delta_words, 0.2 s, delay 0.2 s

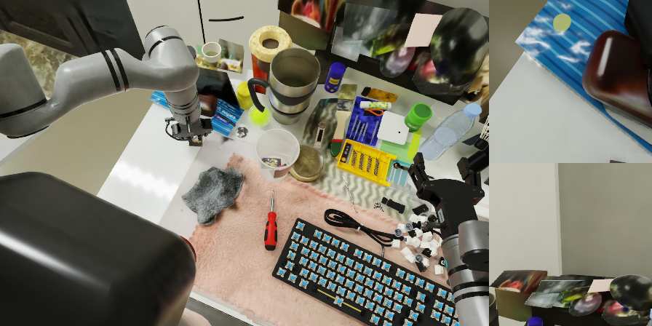R 308 525 229, 12 27 96, 99 1 -13, 64. L -119 740 395, -2 99 11, 98 0 19, 17. Camera 753, 0 91 41, 100 1 0

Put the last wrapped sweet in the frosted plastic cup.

L right 20 up 49 near 19 tipaway 1 cw 10 close 17
